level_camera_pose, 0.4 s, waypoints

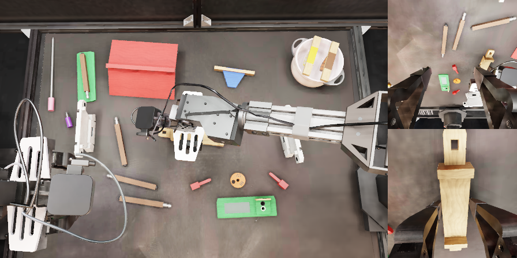R -12 690 128, 1 100 0, 11 0 99, 36. L -203 491 -4, 32 95 0, 0 0 100, 58. Camera 705, -1 98 20, 100 1 0
R497672282501600500511500599036 L449623249532595500500500600058

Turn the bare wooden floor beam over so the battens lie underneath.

R498650282472596503509499600000
